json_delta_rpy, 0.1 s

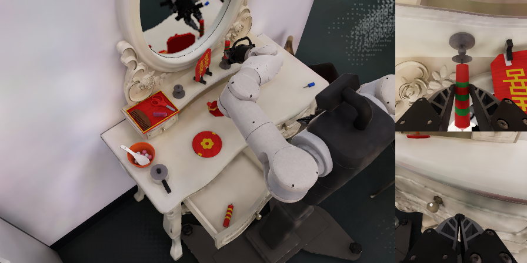R 229 -280 73, 79 29 -54, 34 -94 0, 0. L 605 -148 321, 87 0 -50, 0 100 0, 22. Camera -124 614 1357, 41 -33 -85, -63 -77 0

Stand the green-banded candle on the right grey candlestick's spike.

{"left": {"position": {"x": -0.2, "y": 0.0, "z": -1.6}, "grip": 0.00}}
